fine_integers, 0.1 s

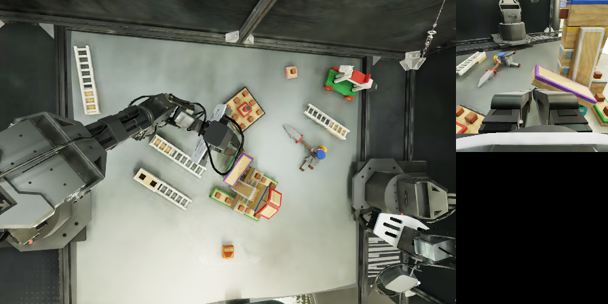R -26 -274 195, -1 0 -100, -34 -94 0, 49. L 126 8 69, -43 -86 -26, -89 45 0, 0. Camera 144 198 711, -3 -24 -97, 1 -97 24
-2629,-27377,19459,30912,-5468,-196,4889,12609,831,6946,9993,-16230,7676,0

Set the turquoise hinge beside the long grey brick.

-2630,-27360,19459,30916,-5448,-205,5012,11503,1315,8752,10061,-16202,7510,0
